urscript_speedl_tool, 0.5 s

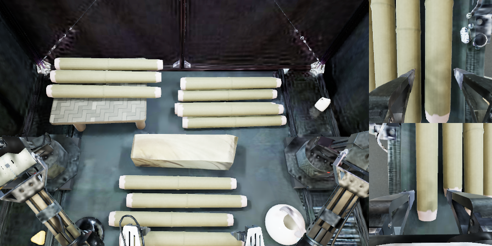R 166 888 36, -41 84 35, 1 -38 93, 48. L -94 898 44, 40 85 35, 3 37 -93, 55. Camera 959, 2 90 44, 100 -2 0

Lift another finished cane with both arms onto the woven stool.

speedl(in_tool([0.000, -0.001, 0.000, 0.00, 0.00, 0.00]), a=5) # right
rq_move(71) # right
speedl(in_tool([0.000, 0.001, 0.000, 0.00, -0.01, 0.01]), a=5) # left
rq_move(43) # left
